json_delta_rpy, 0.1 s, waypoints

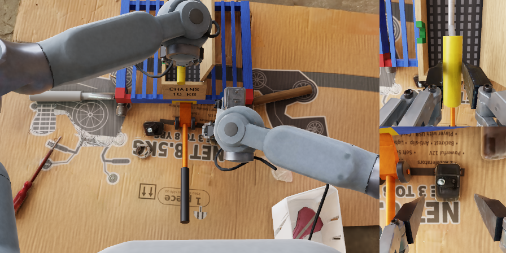R 381 -72 79, 22 5 -98, -5 -100 -6, 60. L 515 27 209, 15 3 -99, -2 -100 -4, 20. Camera 107 12 1219, 25 0 -97, -1 -100 0

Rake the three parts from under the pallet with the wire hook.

{"right": {"position": {"x": 1.0, "y": 2.4, "z": -15.6}, "rotation": {"roll": -1.0, "pitch": 1.1, "yaw": -1.7}}, "left": {"position": {"x": 15.4, "y": -1.1, "z": -8.3}, "rotation": {"roll": 0.0, "pitch": 0.1, "yaw": 0.0}, "grip": 0.00}}
